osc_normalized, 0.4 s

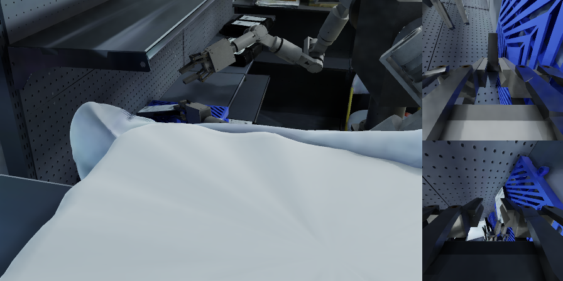R 670 -325 148, 79 51 -33, -29 -18 -94, 31. L 678 -173 72, 53 -82 -21, -14 16 -98, 17. Base. Camera 489 1216 712, 5 -88 -47, -100 -6 0

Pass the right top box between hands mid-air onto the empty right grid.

[0.001, 0.002, 0.000, 0.000, 0.000, 0.000, 0.17, -0.012, -0.029, -0.042, 0.231, 0.110, -0.020, 0.05, 0.000, 0.000, 0.000]
